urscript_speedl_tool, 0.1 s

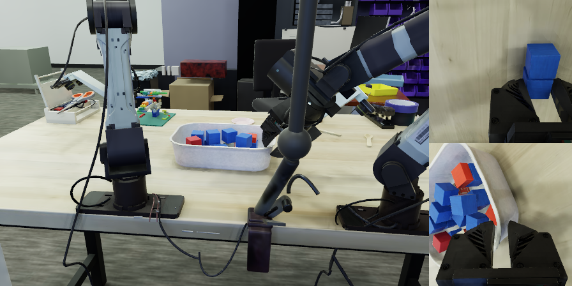R 132 291 730, -25 72 65, 61 64 -47, 17. L -267 325 942, 0 100 0, 10 0 99, 30. Camera 349, 0 36 93, 100 0 0

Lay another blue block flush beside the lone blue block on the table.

speedl(in_tool([0.000, 0.000, 0.000, 0.00, 0.00, 0.00]), a=5) # right
rq_move(212) # right
speedl(in_tool([0.000, 0.000, 0.000, 0.00, 0.00, 0.00]), a=5) # left
rq_move(107) # left
